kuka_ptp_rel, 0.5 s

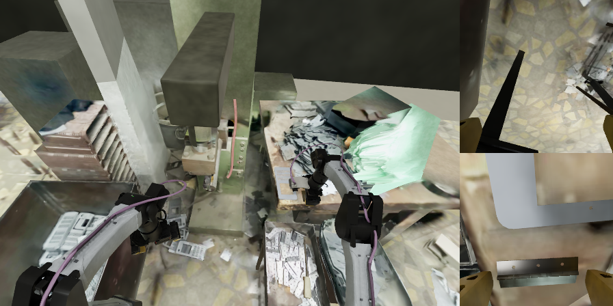R joints 2 145 128 -69 -6 -88, 506 -282 17, 7 10 -99, 100 0 7, 69. L joints -8 78 56 -68 1 -33, 210 278 99, -1 0 -100, 42 -91 0, 94. Camera -50 28 822, 70 5 -72, 8 -100 1

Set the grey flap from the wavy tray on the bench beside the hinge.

R: PTP_REL {A1 -1.16, A2 -5.05, A3 2.33, A4 -7.01, A5 0.32, A6 5.00}
R: GRIP(69.3)
L: GRIP(94.4)
